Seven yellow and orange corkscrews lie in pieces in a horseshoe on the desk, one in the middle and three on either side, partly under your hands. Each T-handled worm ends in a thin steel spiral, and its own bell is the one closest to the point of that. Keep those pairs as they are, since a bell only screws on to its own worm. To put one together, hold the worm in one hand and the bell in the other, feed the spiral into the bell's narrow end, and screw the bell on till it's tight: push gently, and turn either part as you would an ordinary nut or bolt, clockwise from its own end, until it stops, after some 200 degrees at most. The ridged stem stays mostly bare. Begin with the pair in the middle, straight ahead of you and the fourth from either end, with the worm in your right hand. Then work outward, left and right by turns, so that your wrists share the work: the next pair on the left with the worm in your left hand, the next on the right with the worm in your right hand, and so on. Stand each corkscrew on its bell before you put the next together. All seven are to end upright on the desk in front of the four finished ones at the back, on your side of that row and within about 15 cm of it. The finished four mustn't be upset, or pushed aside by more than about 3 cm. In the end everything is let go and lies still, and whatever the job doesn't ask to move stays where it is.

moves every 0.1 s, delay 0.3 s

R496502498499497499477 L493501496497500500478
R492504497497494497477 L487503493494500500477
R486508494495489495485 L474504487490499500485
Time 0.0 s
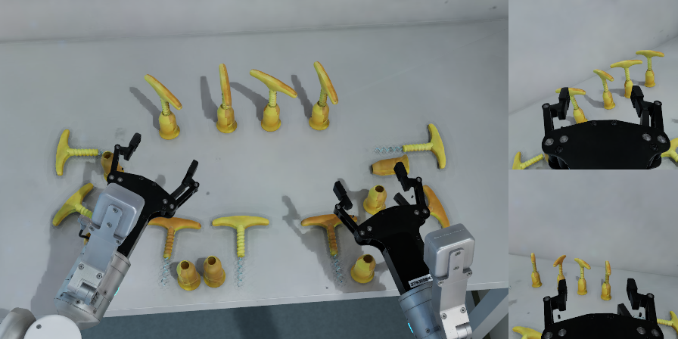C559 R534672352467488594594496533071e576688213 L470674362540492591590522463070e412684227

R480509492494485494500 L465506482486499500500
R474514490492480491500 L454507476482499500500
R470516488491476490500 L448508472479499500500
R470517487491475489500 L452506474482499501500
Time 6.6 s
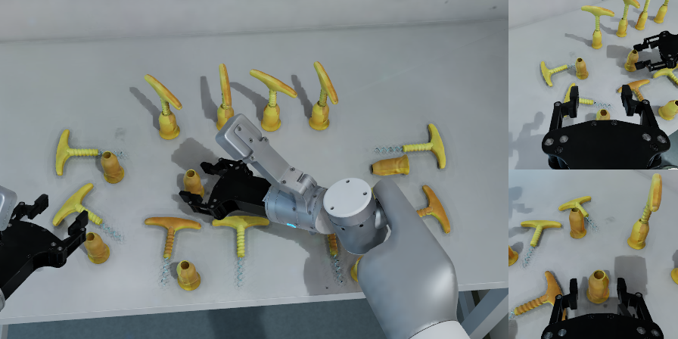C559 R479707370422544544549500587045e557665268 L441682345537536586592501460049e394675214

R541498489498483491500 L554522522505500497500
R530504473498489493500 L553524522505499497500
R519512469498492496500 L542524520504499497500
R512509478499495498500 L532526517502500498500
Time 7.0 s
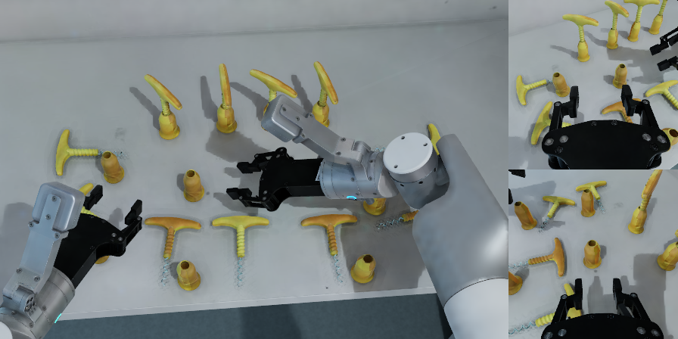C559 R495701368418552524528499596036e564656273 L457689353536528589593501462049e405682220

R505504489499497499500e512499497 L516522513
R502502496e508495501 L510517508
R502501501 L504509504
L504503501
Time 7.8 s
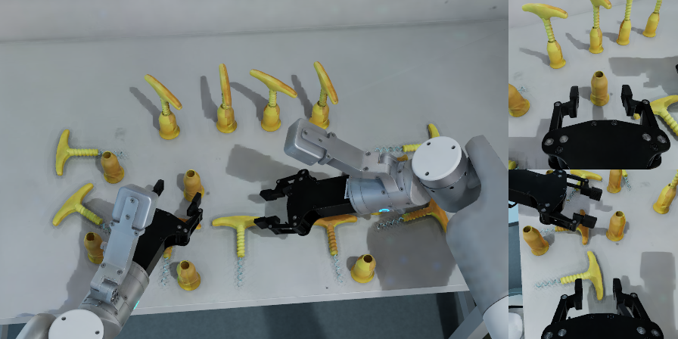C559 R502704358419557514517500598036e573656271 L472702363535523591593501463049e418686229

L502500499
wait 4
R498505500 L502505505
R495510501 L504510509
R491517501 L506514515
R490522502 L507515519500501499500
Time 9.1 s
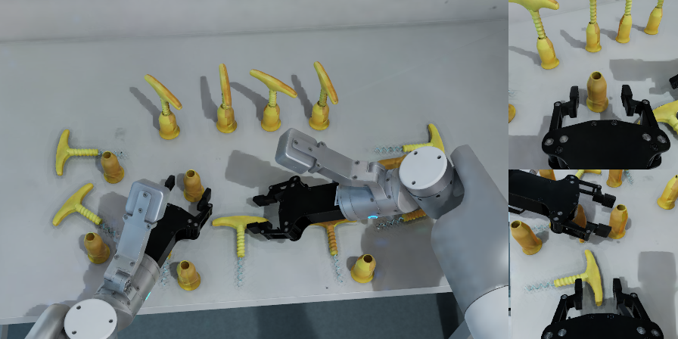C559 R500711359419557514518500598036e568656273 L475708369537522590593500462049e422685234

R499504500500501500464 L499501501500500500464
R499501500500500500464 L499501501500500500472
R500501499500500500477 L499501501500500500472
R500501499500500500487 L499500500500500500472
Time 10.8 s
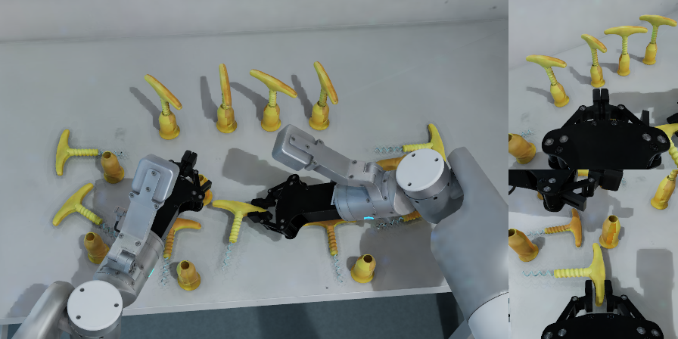C559 R500707359421558521527501596014e573658269 L478684371536507593591518463000e420684237

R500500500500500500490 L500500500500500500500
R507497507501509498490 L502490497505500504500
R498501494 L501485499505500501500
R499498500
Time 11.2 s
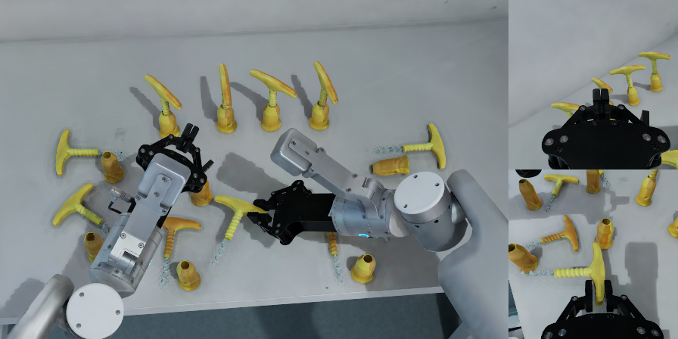C559 R500706360426558534541500591014e579663263 L479673370537496593589531466000e416682238

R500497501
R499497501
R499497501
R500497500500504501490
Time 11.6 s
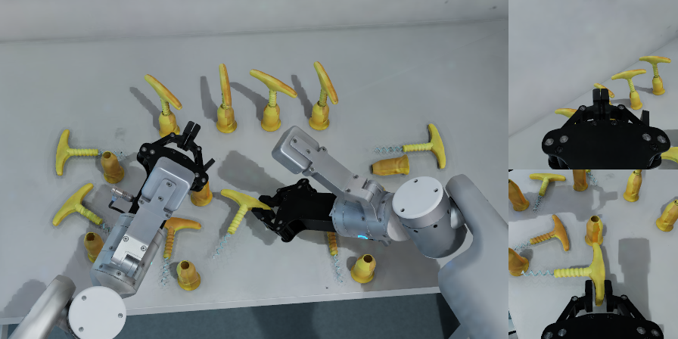C559 R501706360428559537545499589014e581664262 L479670369537492592588534467000e416682238

R501497499500507501490
R502500496499513500490
R503499495499518500490
R502498491500522501490
R501497491500526501490
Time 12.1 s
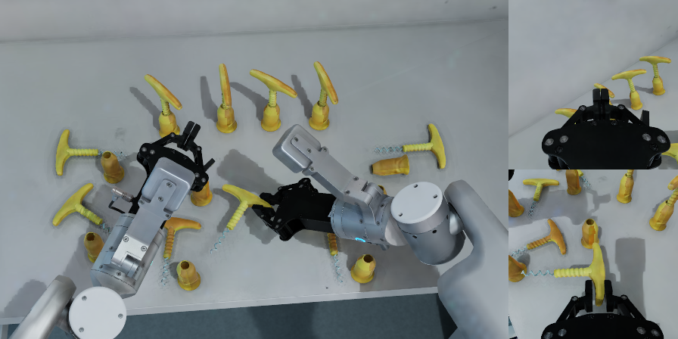C559 R502705360431558544553499585014e581667259 L479670369537492592588534467000e416682238

R500497489499528502490
R500496489499529502490
R501498489499529502490
R501498490499529502490
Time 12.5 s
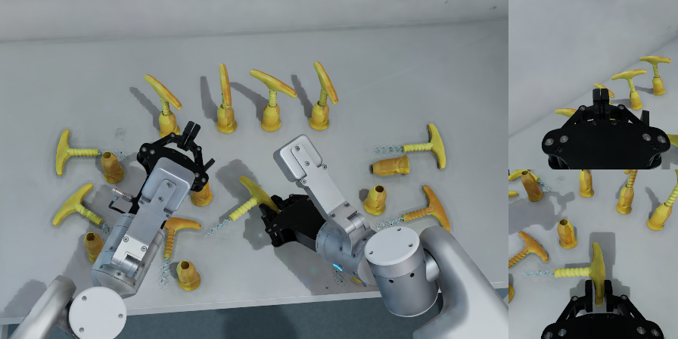C559 R505703359456558568583498555014e572679247 L479670369537492592588534467000e416682238

R501498490499529502490
R500498490499529503490e447500485
R500503491499527503490e470496499
R500507492499525501490
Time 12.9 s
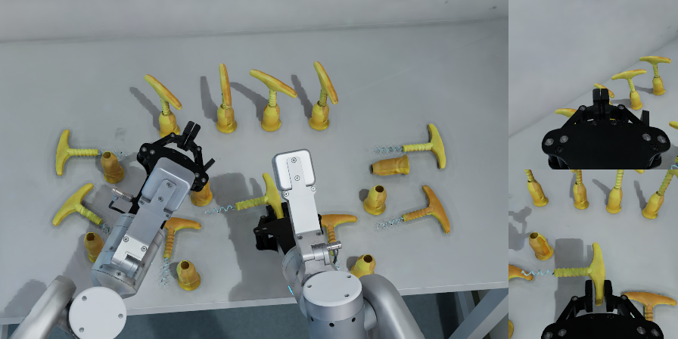C559 R507702356485558580598498519013e552687237 L479670369537492592588534467000e416682238

R498519496499515499490
R495530499500504499490e511499508
R499528499e518501507
R502518500
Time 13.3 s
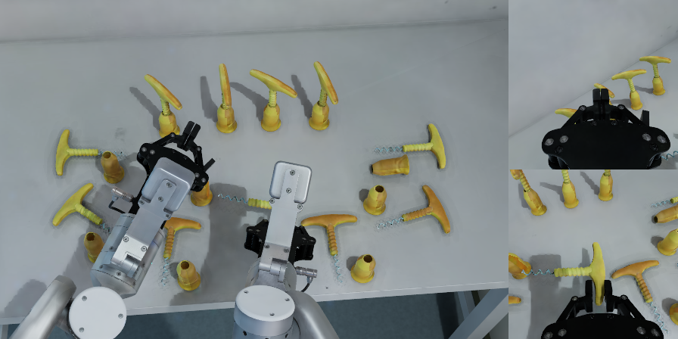C559 R509705353516559579598501479013e540686236 L479670369537492592588534467000e416682238

R499507500
R499503500
R499501500500500500523
R499501500500500500523
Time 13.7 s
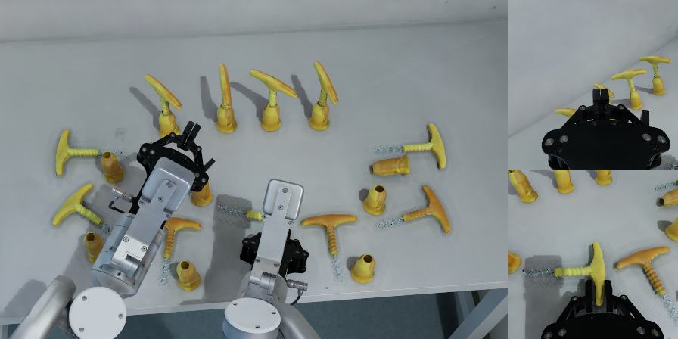C559 R509713353517559579597501478013e543686237 L479670369537492592588534467000e416682238

R498501500500500500518
hold
Re504500503
Re504500503
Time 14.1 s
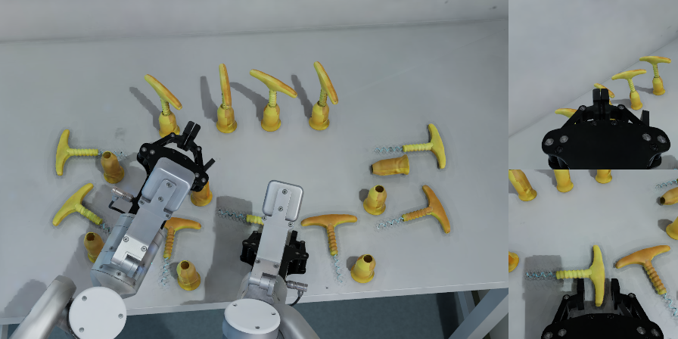C559 R509714353518559579597501478033e544686237 L479670369537492592588534467000e416682238

hold
hold
hold
hold
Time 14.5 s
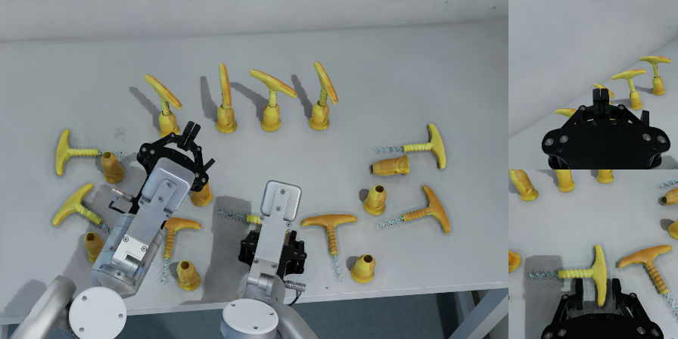C559 R508713353517559579597501478034e544686238 L479670369537492592588534467000e416682238

hold
hold
hold
R500492498 L498506498497501499540
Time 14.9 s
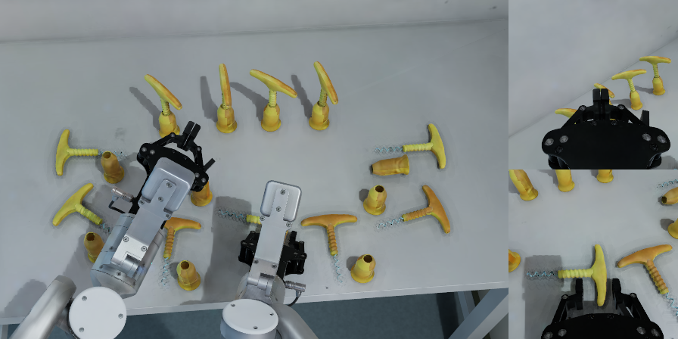C559 R508714353517559579597501478034e544686238 L479670369537492592588534467000e416682238

R499485497 L497512495494501498540
R497478497501495501493 L492522490489502496539
R497474497501490501493e522501504 L491530486485503493520
R500484500502482501495e544500506 L487540483481503492508
R499492505503476501500 L487546480479503491500
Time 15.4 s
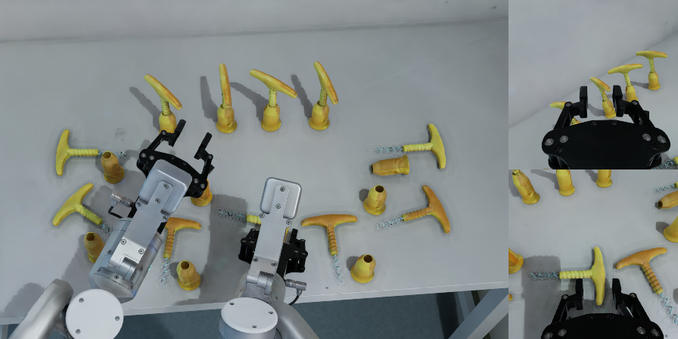C559 R507708352515559579598501481033e548686238 L479675367539499592589528462040e415683235

R502499506503474500500 L489544487483502493500
R500498507504472501500 L494541495487502495500
R502499506503472500500 L498530502493501497500
R503498506503473500500 L501520506
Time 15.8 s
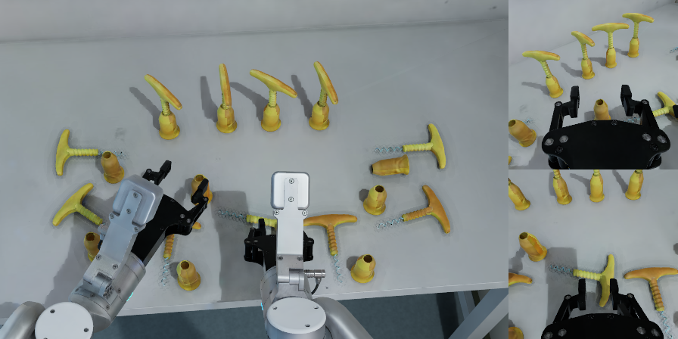C559 R506705352491557582600504508028e562685240 L475691361544517588589508455048e413684230

R502498507503473500500 L503508504
R503500508503473500500 L502502501
R503500508504473500500 L501498500
R504501508504473500500 L501498500
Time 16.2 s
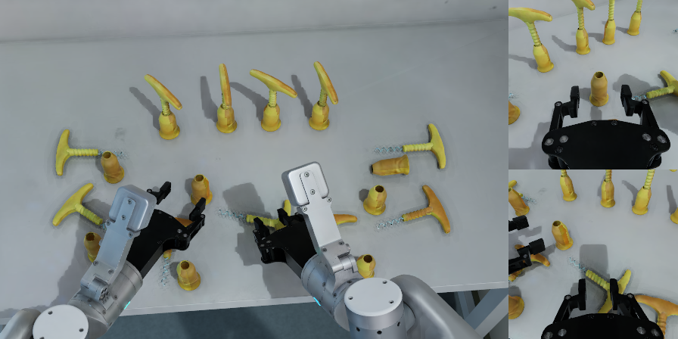C559 R505705354456553573587505549028e583676245 L474702361545523586589500454048e414684230

R503501507503474500500 L501498500
R503500508502475500500 L501498500
R501500507502478500500
R501500508502482500500
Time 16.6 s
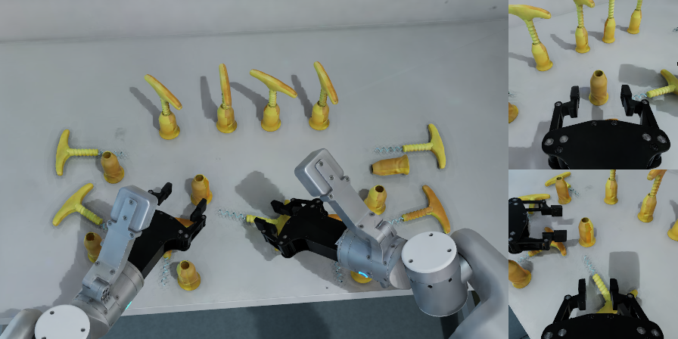C559 R504705356429549551560503580028e591664254 L475702362545523586589500453048e414684230

R501500505501488500500
R501500504501492500500
R500500501500496500500
R499500501
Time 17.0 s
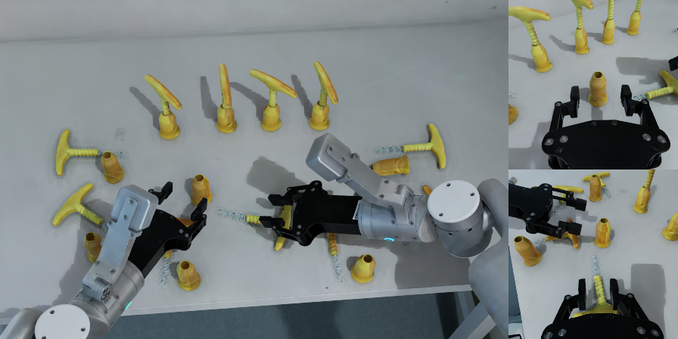C559 R504705358416547529533501595028e585657265 L475702362546522586588500453048e414684230

hold
hold
R498500499
R498500499
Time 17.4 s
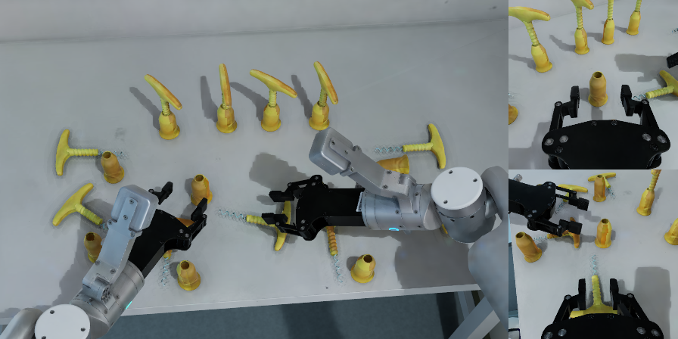C559 R505705359415547525528500596028e582656267 L475702361546522586588500453048e415684231

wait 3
L502505504
R500500500 L504511509
L508515514
L510516517
L509511516
L508506514500501500500
R498505501 L505502508501501500460
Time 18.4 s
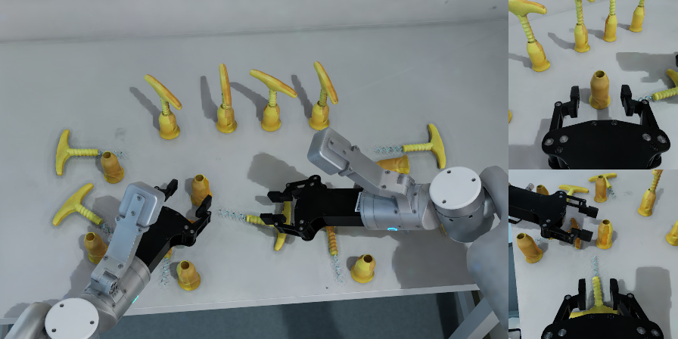C559 R504704358415547524528501596028e582656268 L477707366545523586588500453048e417684234

R495510501 L502500503501500500460
R491517501501499500500 L501501500500500500465
R490522502 L500501500500500500472
R493521501 L500501500500500500472
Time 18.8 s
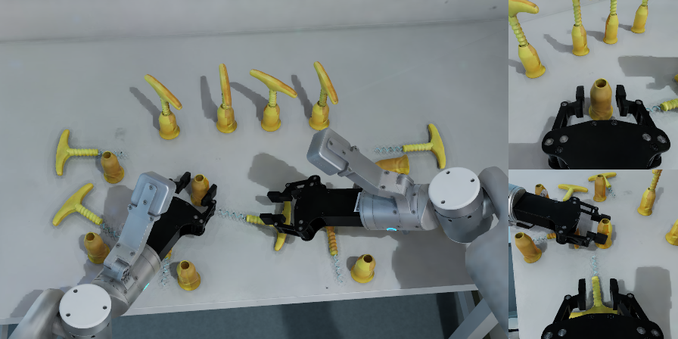C559 R504706359415547524528501596028e581656268 L479709370546522586588501452032e421683239

R497516500 L500501500500500500472
R500512500 L500494500
R500510499 L500486500
R500506499500500500472 L501470499505500502490
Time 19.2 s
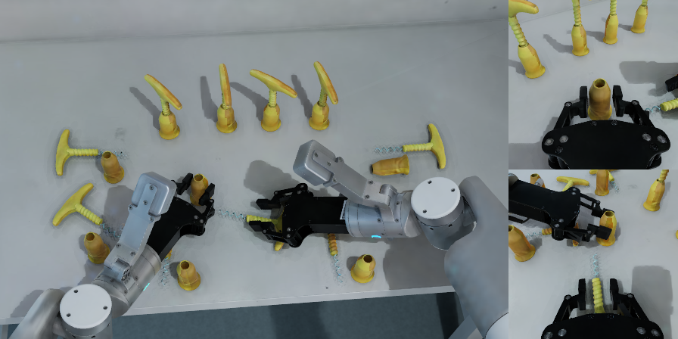C559 R501713360415546524527499596028e575657270 L479709370546522586588501452028e420683239

R500503499500500500472 L501460499510500504490
R500502499500500500484 L505459497518500508490
R500502499499500500491 L508460495524501511490
R500502499499500500491 L511462493525502512490
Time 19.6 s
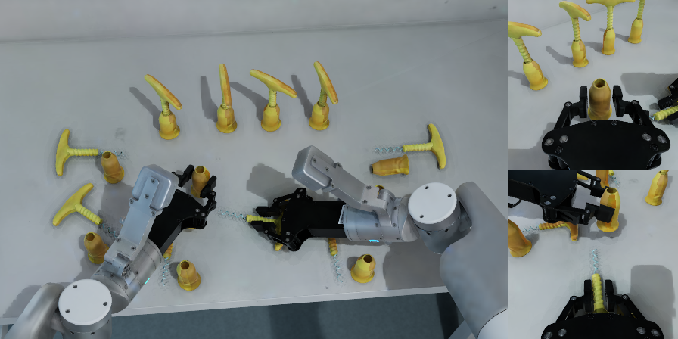C559 R500715360415546524527499596013e573658270 L480700370546519587588505452028e419683238

R501501499500500500491 L510461494526501512490
R501494500 L511459495527501512490
R501487500 L510460495526502512490
R501471500502502500491 L509460495526502512490
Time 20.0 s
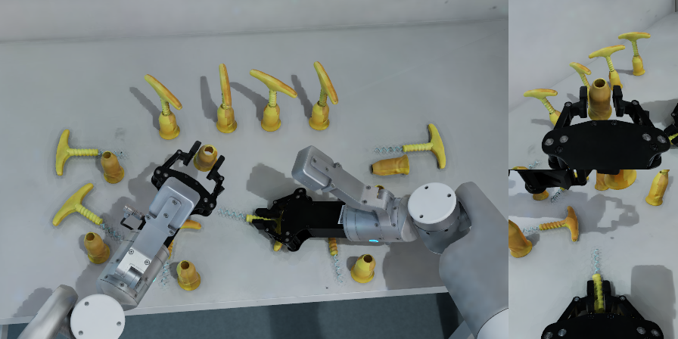C559 R500715359415546524527500596010e573658270 L484683368546496589584535458028e417682238

R501460499504504500491 L509459496527501512490
R502454493511510500491 L510460496527501512490
R502453487518516499491 L510459496526501512490
R502453479519517499491 L510458496526501512490
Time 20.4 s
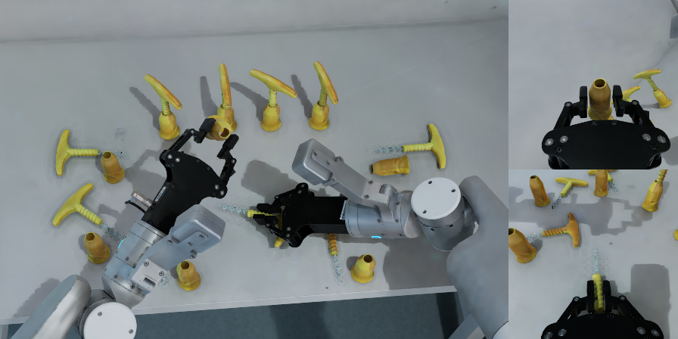C559 R501709359416547526529499596010e580658267 L489666365551470580574563476028e416680242

R500452478520517499491 L510457495527502511490
R502452479520518499491e517514465 L510458496527502511490
R502454478519519499491e508516471 L511457496527501512490
R502454480520519500491 L511456496527501512490
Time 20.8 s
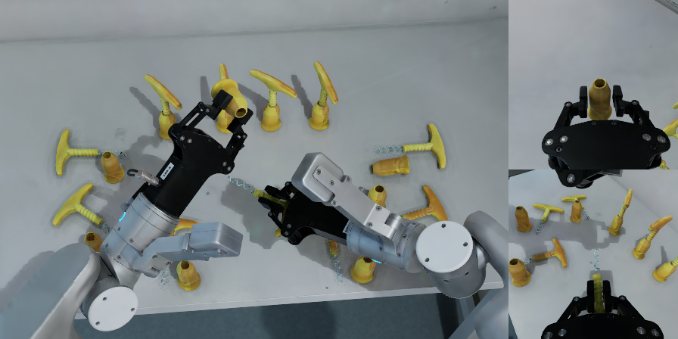C559 R503687355430536561554472579010e597661252 L494647362562450561559580507028e416674252

R501454480520518499491 L511456495527501512490
R501454480519518499491 L511457495527501511490
R499454479519518499491 L510458495527502511490
R500456480519519499491 L509464497522502510490
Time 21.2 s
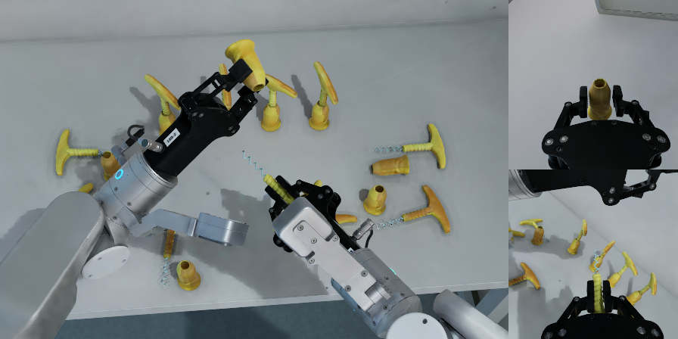C559 R506671349450518585571452552010e599666243 L498632360571443541546582535028e417666261

R500456480519518500491 L507467498519501508490
R500458481518517500491 L506477497514501506490
R501459483518518499491 L504483499509500504490
R499464489515515499491 L502492500504500502490
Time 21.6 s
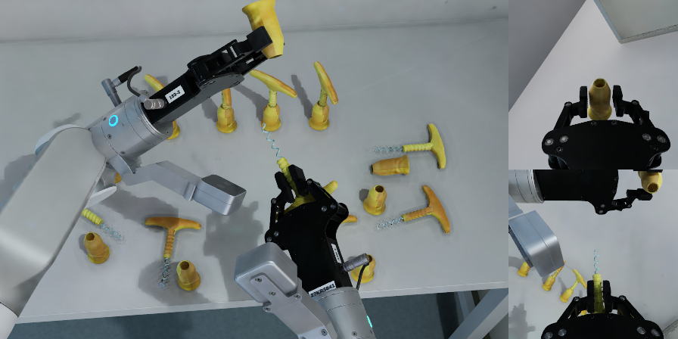C559 R508651342478492597579440513010e591674241 L502617358581444518535571561028e419654271

R497468495511511499491 L501497500
R497476504506506500491 L500500499
R495483510503502500491e486500510
R498491508
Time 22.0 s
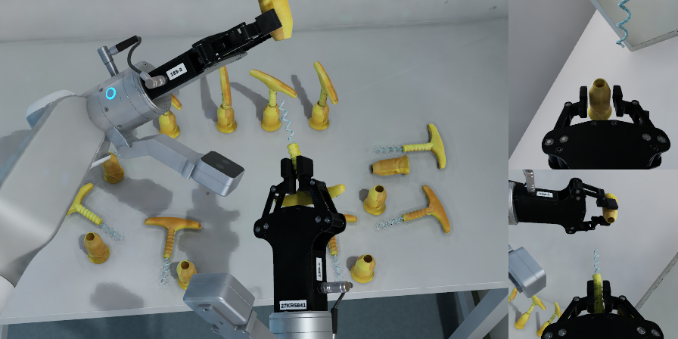C559 R509635336501469595577440479010e579679244 L503612358584447512532565569028e420648275

R501496503
R501498501
R501498501
R501498501
